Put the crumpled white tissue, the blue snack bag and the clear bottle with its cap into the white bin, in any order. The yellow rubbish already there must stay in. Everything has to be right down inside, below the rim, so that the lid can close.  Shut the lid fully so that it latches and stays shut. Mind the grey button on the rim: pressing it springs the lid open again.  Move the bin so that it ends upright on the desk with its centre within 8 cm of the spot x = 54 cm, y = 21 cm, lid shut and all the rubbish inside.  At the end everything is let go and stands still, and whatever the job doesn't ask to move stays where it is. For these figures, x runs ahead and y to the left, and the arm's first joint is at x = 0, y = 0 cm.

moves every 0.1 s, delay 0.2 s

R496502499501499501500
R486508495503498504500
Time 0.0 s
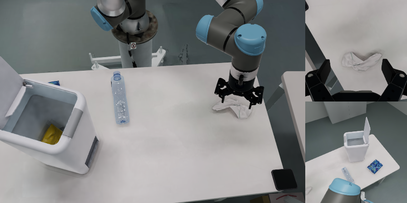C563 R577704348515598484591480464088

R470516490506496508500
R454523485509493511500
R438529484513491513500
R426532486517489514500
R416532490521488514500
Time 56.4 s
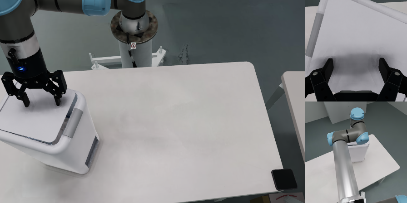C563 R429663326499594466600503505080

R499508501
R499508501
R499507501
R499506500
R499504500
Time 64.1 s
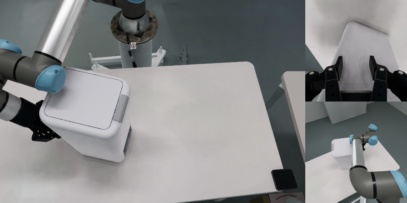C563 R427710327550586496514487402049

R517498505
R517498505
R518498504
R517498504
R517498504
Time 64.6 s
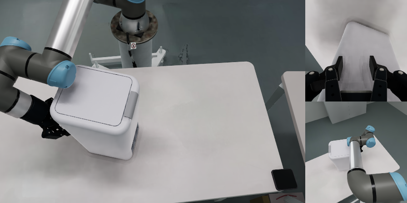C563 R435710329550586496514487402049

R516499504
R515499503
R513499503
R512498503
R512498503
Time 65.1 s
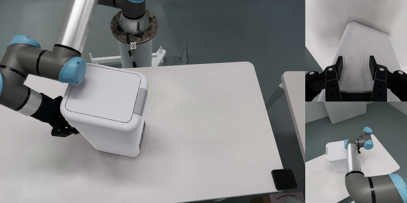C563 R441710331550586496514487402049

R511498503
R510498502
R509499502
R508499502
R507499502
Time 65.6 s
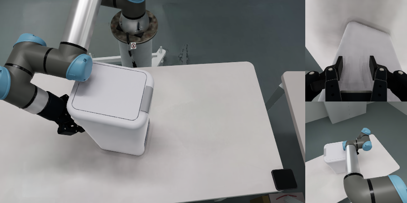C563 R445710332550586496514487402049

R506498501
R501493499
R496489498
R493486497
R495492499
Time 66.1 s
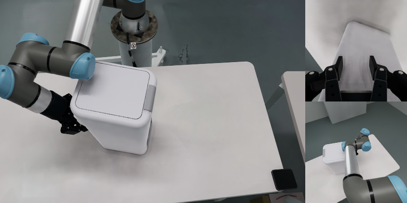C563 R447709332550586496514487402049

R498497499
hold
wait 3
R488495495
R462485486
R439476481
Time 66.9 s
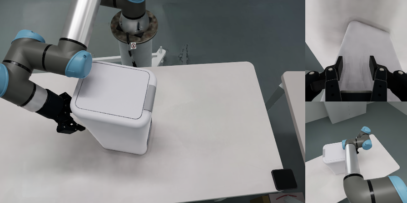C563 R445706332550586496514487402049

R443479486
R469490494
R492498499
hold
hold
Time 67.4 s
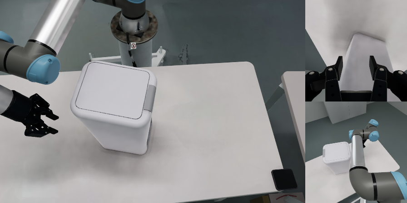C563 R426699326550586496514487402049

hold
hold
hold
hold
hold
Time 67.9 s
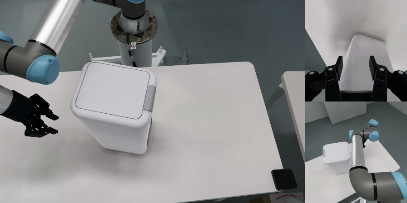C563 R426699326550586496514487402049

hold
hold
hold
hold
hold
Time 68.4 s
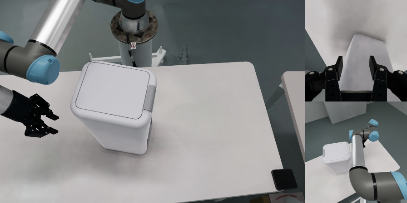C563 R426699326550586496514487402049

hold
hold
hold
hold
hold
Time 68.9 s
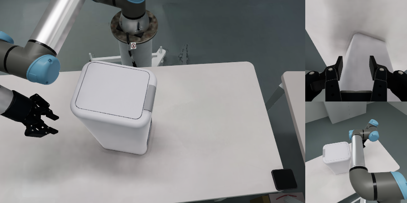C563 R426699326550586496514487402049

done
